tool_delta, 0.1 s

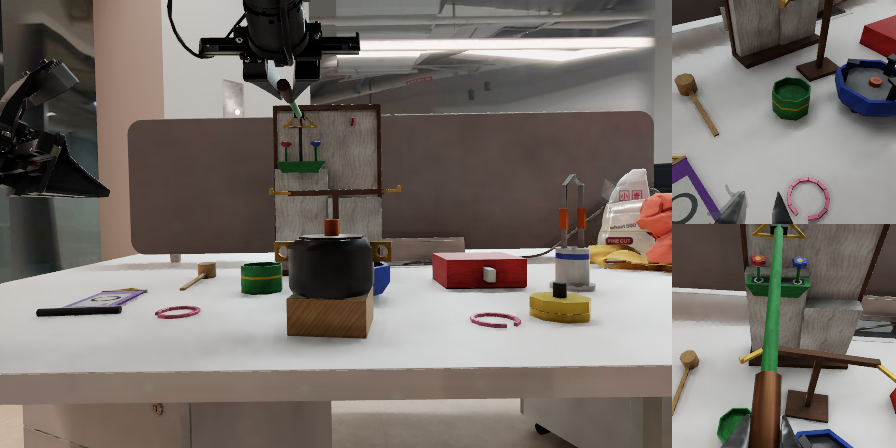R -58 -151 529, -1 35 94, 100 0 1, 14. L -264 -28 456, 56 34 76, 81 -1 -59, 14. Camera 118, 0 3 100, 100 2 0

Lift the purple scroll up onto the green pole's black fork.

R500500500500500500486 L500500500500500500501
